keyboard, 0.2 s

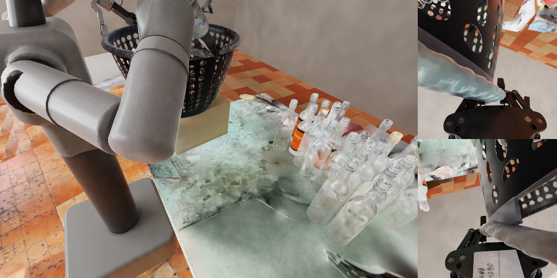R 18 209 687, 32 65 69, -67 -35 65, 17. L -307 213 1050, 75 63 20, -52 38 76, 18. Camera 692, 1 65 76, 100 -2 0

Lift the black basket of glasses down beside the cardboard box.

R> a1 r13 x17 L> r14 x18
